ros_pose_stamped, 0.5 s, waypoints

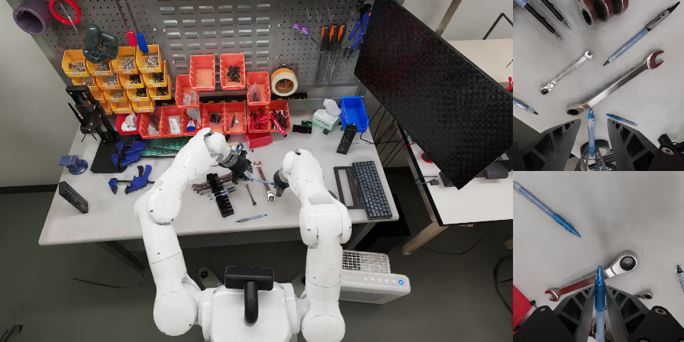R 533 -70 105, 26 21 -94, -96 21 -21, 11. L 556 37 125, 10 -48 -87, 96 -19 21, 28. Camera -103 -26 1216, 53 3 -85, 6 -100 0
right_pose: {position: {x: 0.5328, y: -0.0699, z: 0.1046}, orientation: {x: -0.630, y: 0.758, z: 0.000, w: 0.168}}
right_gripper: {position: 0.0114}
left_pose: {position: {x: 0.5563, y: 0.0374, z: 0.1248}, orientation: {x: 0.764, y: 0.593, z: -0.113, w: 0.228}}
left_gripper: {position: 0.0276}

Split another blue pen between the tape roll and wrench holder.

right_pose: {position: {x: 0.5327, y: -0.0701, z: 0.1044}, orientation: {x: -0.630, y: 0.758, z: 0.000, w: 0.169}}
right_gripper: {position: 0.0000}
left_pose: {position: {x: 0.5522, y: 0.0217, z: 0.1072}, orientation: {x: 0.765, y: 0.592, z: -0.115, w: 0.226}}
left_gripper: {position: 0.0000}
